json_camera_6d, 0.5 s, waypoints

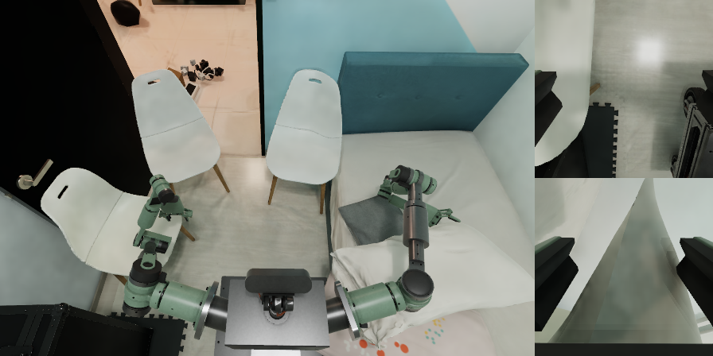R 844 224 1269, 89 43 -16, 34 -85 -39, 61. L -426 201 1348, -1 57 82, 100 0 1, 75. Camera 1353, -1 -55 -83
{"right": {"position": [0.844, 0.224, 1.269], "rotation": [0.299, -0.291, 0.909, 0.345, -0.855, -0.388], "gripper": 0.061}, "left": {"position": [-0.426, 0.201, 1.348], "rotation": [-0.010, -0.820, 0.572, 1.000, -0.003, 0.014], "gripper": 0.075}}

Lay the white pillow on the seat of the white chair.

{"right": {"position": [0.704, 0.109, 1.347], "rotation": [0.051, -0.333, 0.942, 0.174, -0.925, -0.337], "gripper": 0.021}, "left": {"position": [-0.426, 0.200, 1.348], "rotation": [-0.009, -0.820, 0.572, 1.000, -0.002, 0.014], "gripper": 0.075}}
